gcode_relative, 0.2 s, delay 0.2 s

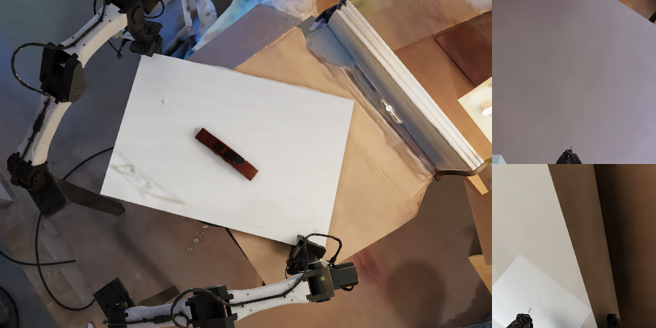R 500 -334 31, 21 52 -82, -81 -38 -45, 33. L 490 360 -12, 10 -31 -95, 83 55 -9, 0. Camera 368 -275 1406, 10 14 -98, 82 -57 0

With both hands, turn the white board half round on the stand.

T1 G91 G1 X-12.1 Y-14.2 Z1.2 A-1.2 B1.6 C-0.9 S38.3
T2 G91 G1 X12.8 Y8.0 Z7.5 A1.3 B-3.0 C0.0 S0.0
